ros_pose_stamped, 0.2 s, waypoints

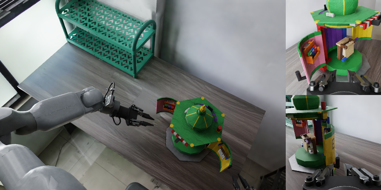R 426 -152 123, 68 65 -34, 69 -73 0, 25. L 442 251 133, 39 -79 -47, -91 -42 -5, 27. Camera 62 53 1073, 43 28 -86, 54 -84 0
right_pose: {position: {x: 0.4256, y: -0.1516, z: 0.1233}, orientation: {x: -0.760, y: -0.304, z: -0.533, w: 0.213}}
right_gripper: {position: 0.0253}
left_pose: {position: {x: 0.4421, y: 0.2513, z: 0.1330}, orientation: {x: 0.715, y: -0.474, z: 0.444, w: 0.259}}
left_gripper: {position: 0.0269}

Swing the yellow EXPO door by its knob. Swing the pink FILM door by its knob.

right_pose: {position: {x: 0.4253, y: -0.1524, z: 0.1224}, orientation: {x: -0.760, y: -0.305, z: -0.534, w: 0.212}}
right_gripper: {position: 0.0259}
left_pose: {position: {x: 0.4759, y: 0.2770, z: 0.1357}, orientation: {x: 0.714, y: -0.470, z: 0.454, w: 0.249}}
left_gripper: {position: 0.0257}
